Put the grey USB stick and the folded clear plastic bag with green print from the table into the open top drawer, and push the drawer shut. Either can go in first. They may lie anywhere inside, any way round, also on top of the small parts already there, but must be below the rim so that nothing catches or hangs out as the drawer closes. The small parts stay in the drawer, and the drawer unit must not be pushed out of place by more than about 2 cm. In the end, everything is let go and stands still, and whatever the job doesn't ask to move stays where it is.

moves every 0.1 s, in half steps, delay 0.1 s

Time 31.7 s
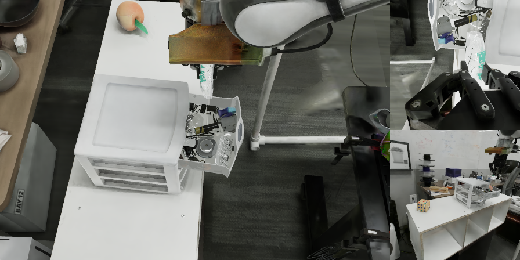C563 R503659359501600497400501501026e613554333

R505502439506508504490
R505516442506508504490
R504530445506508504490
R503542443504508504490
R499538453505508506490
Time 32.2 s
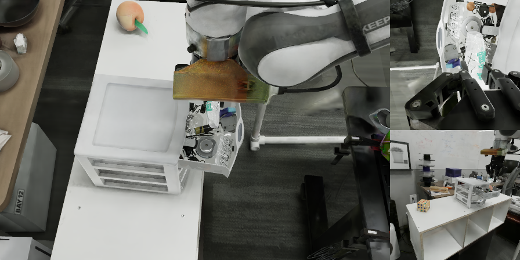C563 R507662346502600497400502506026e616553331

R495542471505506506490
R490540489504504504490
R488540499504502504490
R484538504504502504490
R479536504504502504490
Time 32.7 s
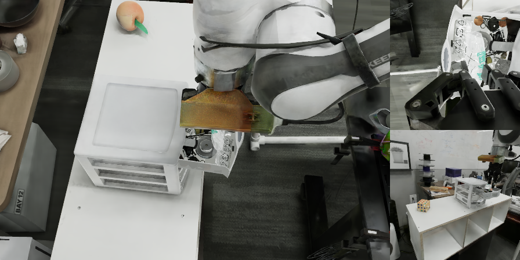C563 R509671338502600497400502509026e616553329

R479530502504502504490
R476526501
R475522499
R477522498
R477522498
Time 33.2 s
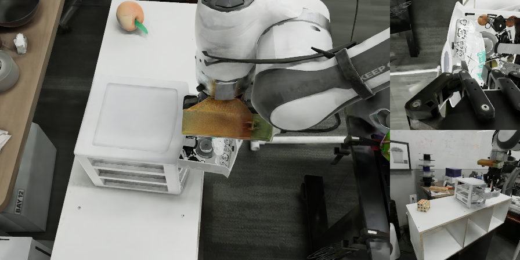C563 R510676338501600498400501509026e614554329

R477518498
R478512500
R476506501
R476502501
R476502501
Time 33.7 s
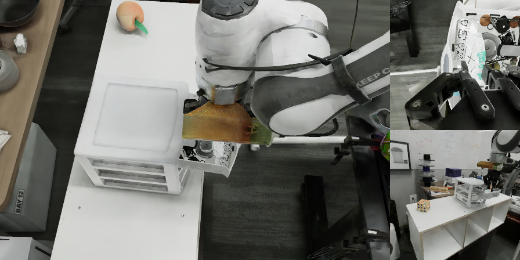C563 R510678338501600499400502509026e612554329

R476502501
R479502499
R483502502
R487500504
R490500507
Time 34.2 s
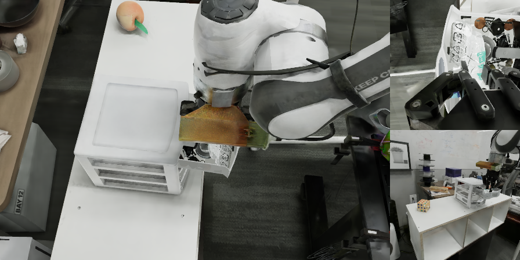C563 R508678337499600499400500509026e612555328

R495498507
R499498503
hold
R504500498
R504500500
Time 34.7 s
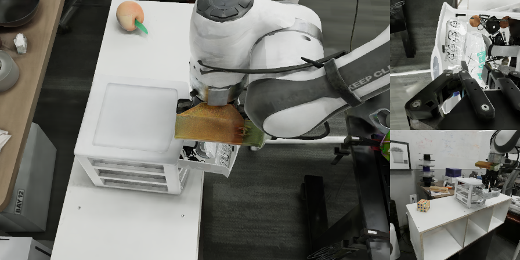C563 R506678338499600499400499510026e611555328

R504500500
R505500502
R505500502
R504500500
R504500500
R504500500
R504500500
R504498500
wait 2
R503498501500500500514
R503498501500500500512
R502498499500500500512
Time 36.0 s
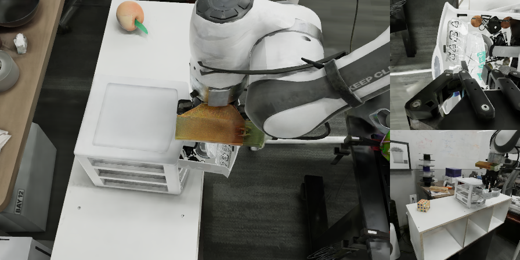C563 R507678338500600500400500509029e611555328

R502498499500500500506
hold
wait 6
R503458501
R504416500
R530416494
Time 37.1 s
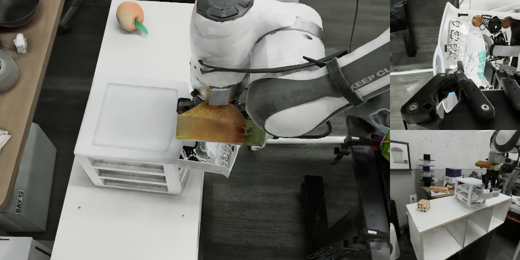C563 R507677338500600500400500509038e612554329

R557432489498504501500
R572462484
R590490480500506500500
R600502477
R598506476499506503500
